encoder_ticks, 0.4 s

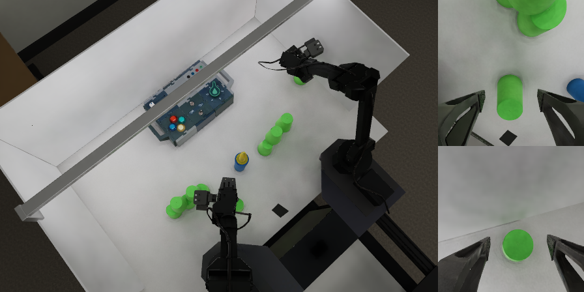R joints -5 28 15 -46 64 128, 381 -459 110, -17 -62 -76, -97 26 0, 69. L joints -41 -8 54 0 43 -86, 171 148 111, 0 -1 -100, 71 -70 1, 69. Camera 120 227 1275, 19 -16 -97, -64 -77 0
1988,2363,2215,1530,2781,3502,69,1582,1957,2666,2047,2538,1065,69

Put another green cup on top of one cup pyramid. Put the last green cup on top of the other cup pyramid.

1988,2399,2222,1514,2750,3538,69,1485,2010,2684,2049,2467,968,70
